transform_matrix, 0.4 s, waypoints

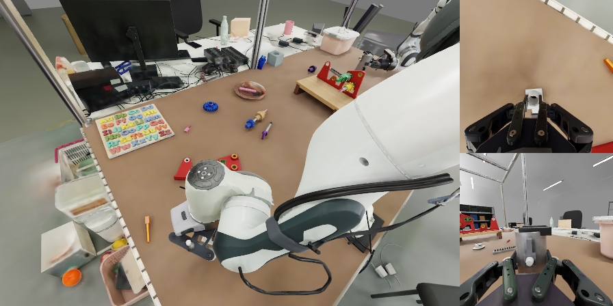R 494 -710 75, 68 74 0, 74 -68 -1, 65. L 171 980 26, 0 1 -100, 88 48 0, 27. Camera 4 1086 669, 47 -45 -76, -62 -78 7
right matrix: 0.001 0.736 0.677 0.494 -0.007 -0.677 0.736 -0.710 1.000 -0.006 0.004 0.075; gripper: 0.065
left matrix: -0.476 0.879 -0.001 0.171 0.879 0.476 0.007 0.980 0.007 0.002 -1.000 0.026; gripper: 0.027

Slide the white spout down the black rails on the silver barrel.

right gripper: 0.024
left matrix: -0.484 0.875 -0.002 0.174 0.875 0.484 0.007 0.985 0.007 0.002 -1.000 0.019; gripper: 0.000
